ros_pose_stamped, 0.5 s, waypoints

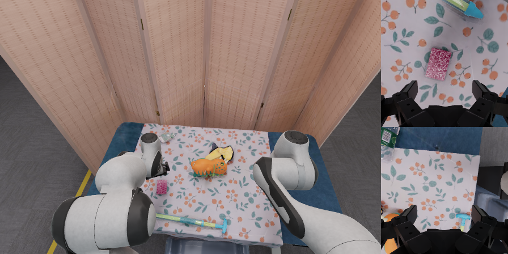R 331 -254 301, -2 0 -100, -100 3 2, 85. L 450 271 142, -2 6 -100, -32 95 6, 85. Camera -67 51 1134, 66 4 -75, 3 -100 -2
right_pose: {position: {x: 0.3307, y: -0.2545, z: 0.3010}, orientation: {x: 0.698, y: -0.716, z: -0.006, w: 0.005}}
right_gripper: {position: 0.0849}
left_pose: {position: {x: 0.4497, y: 0.2714, z: 0.1417}, orientation: {x: 0.163, y: -0.986, z: -0.029, w: 0.003}}
left_gripper: {position: 0.0849}

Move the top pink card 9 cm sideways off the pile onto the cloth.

left_pose: {position: {x: 0.4642, y: 0.2735, z: 0.1024}, orientation: {x: 0.047, y: -0.998, z: -0.036, w: 0.003}}
